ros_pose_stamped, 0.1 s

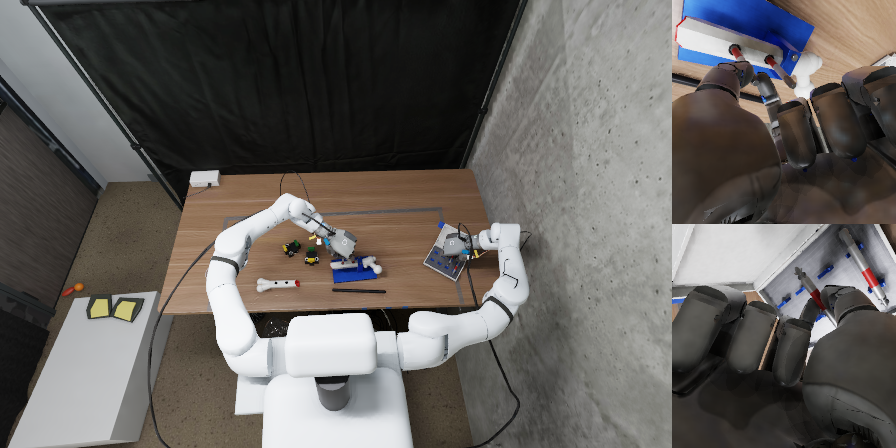R 472 -509 64, 19 -32 -93, -60 -79 15, 5, tips -55 -157 227, -54 -168 228, -30 -144 134, -9 -147 131, 10 -154 123. L 462 -47 128, 25 -6 -97, -21 -98 0, 4, tips -55 161 218, -55 175 221, -30 153 127, -9 155 123, 10 161 115. Camera -190 -2 1392, 54 -2 -84, -5 -100 -1
right_pose: {position: {x: 0.4716, y: -0.5092, z: 0.0639}, orientation: {x: 0.935, y: -0.299, z: 0.140, w: 0.126}}
right_gripper: {position: 0.0050}
right_thumb: {thumb_x: -0.0550, thumb_y: -0.1566, thumb_z: 0.2267}
right_index: {index_x: -0.0540, index_y: -0.1685, index_z: 0.2281}
right_middle: {middle_x: -0.0298, middle_y: -0.1442, middle_z: 0.1340}
right_ring: {ring_x: -0.0092, ring_y: -0.1471, ring_z: 0.1307}
right_little: {little_x: 0.0099, little_y: -0.1536, little_z: 0.1225}
left_pose: {position: {x: 0.4623, y: -0.0470, z: 0.1283}, orientation: {x: 0.986, y: -0.104, z: 0.127, w: 0.016}}
left_gripper: {position: 0.0043}
left_thumb: {thumb_x: -0.0547, thumb_y: 0.1607, thumb_z: 0.2183}
left_index: {index_x: -0.0554, index_y: 0.1746, index_z: 0.2207}
left_middle: {middle_x: -0.0299, middle_y: 0.1532, middle_z: 0.1273}
left_ring: {ring_x: -0.0090, ring_y: 0.1546, ring_z: 0.1234}
left_little: {little_x: 0.0103, little_y: 0.1606, little_z: 0.1152}

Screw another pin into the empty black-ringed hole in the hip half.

right_pose: {position: {x: 0.4716, y: -0.5091, z: 0.0638}, orientation: {x: 0.935, y: -0.300, z: 0.140, w: 0.126}}
right_gripper: {position: 0.0025}
right_thumb: {thumb_x: -0.0551, thumb_y: -0.1565, thumb_z: 0.2268}
left_pose: {position: {x: 0.4641, y: -0.0451, z: 0.1270}, orientation: {x: 0.986, y: -0.103, z: 0.128, w: 0.015}}
left_gripper: {position: 0.0182}
left_thumb: {thumb_x: -0.0580, thumb_y: 0.1551, thumb_z: 0.2211}
left_index: {index_x: -0.0569, index_y: 0.1786, index_z: 0.2223}
